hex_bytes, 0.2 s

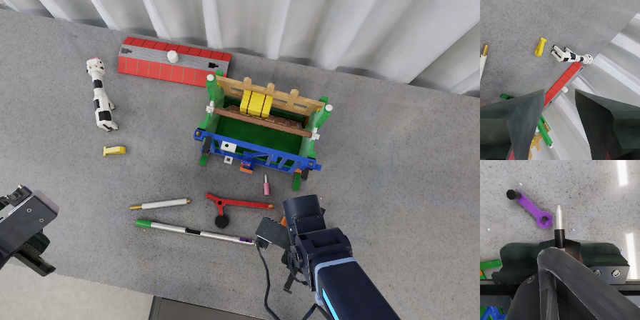R 136 713 -42, 8 100 -3, -46 1 -89, 13. L -330 510 38, -1 75 66, -56 -55 62, 33. Camera 768, 1 98 21, 100 -1 0

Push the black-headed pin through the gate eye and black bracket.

75775573C83755C984FFF8008008008008008009B2
